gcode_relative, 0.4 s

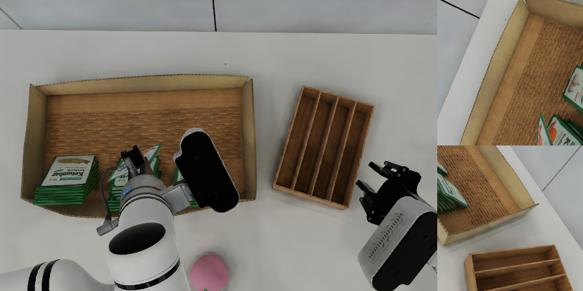R 403 -201 197, 57 24 -78, 77 -48 42, 28. L 423 132 184, 44 20 -88, -77 -42 -48, 2. Camera 306 -3 863, 21 3 -98, 2 -100 -3

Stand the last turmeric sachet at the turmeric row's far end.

T1 G91 G1 X-0.1 Y-0.3 Z-0.1
T2 G91 G1 X4.6 Y16.3 Z-53.5 A13.6 B5.1 C-13.8 S0.0
